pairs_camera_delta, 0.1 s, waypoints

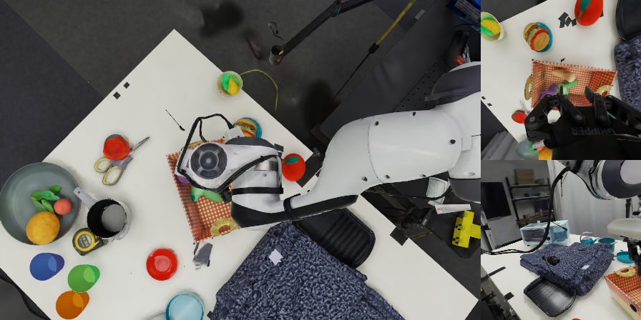R -57 57 1054, 0 16 99, 46 88 -14, 57. Camera 1215, 0 -14 -99

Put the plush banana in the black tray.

position x=-3 y=+0 z=+42 rotation rx=+0.9 ry=+0.1 rz=-0.1 grip=+1
